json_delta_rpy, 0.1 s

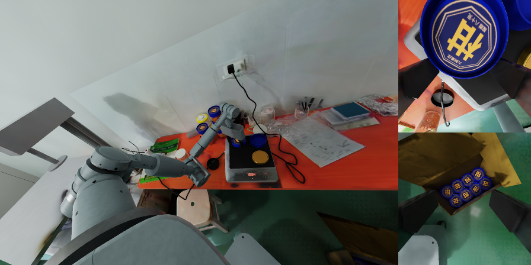R 485 -412 -145, 42 1 -91, -3 -100 -2, 88. L 626 449 96, 1 -1 -100, 3 -100 1, 86. Base. Head 50 54. Camera 247 36 798, 30 69 -66, 68 -64 -36

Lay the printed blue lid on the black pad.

{"right": {"grip": 0.99}, "left": {"grip": 0.95}, "base": {"forward": 0.0, "left": 0.0, "turn_left": 0.1}}
